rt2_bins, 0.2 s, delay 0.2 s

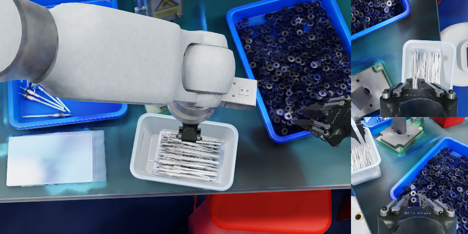R 430 -248 57, 34 51 -79, 83 -55 0, 22. L 393 -38 87, 1 0 -100, -99 11 -1, 12. Camera 125 -11 1015, 30 0 -95, -1 -100 0

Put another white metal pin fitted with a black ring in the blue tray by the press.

0 128 128 128 128 128 128 201 128 127 124 128 128 128 228
